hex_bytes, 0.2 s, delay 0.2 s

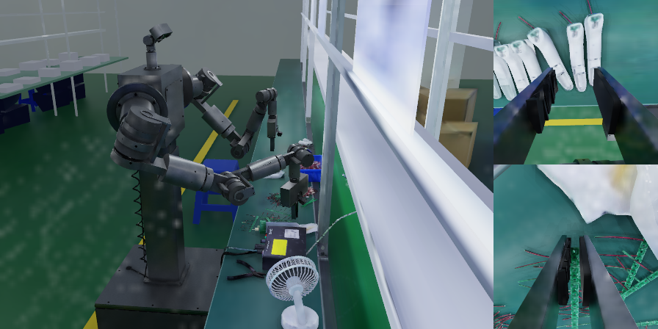R 207 850 1692, 5 100 7, -56 8 -82, 7. L 140 731 2270, 2 100 -1, -12 0 -99, 31. Camera 891, 0 34 94, 100 0 0

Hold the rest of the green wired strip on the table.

7F77F87DD8287F08DDF9F800800800800800800B05
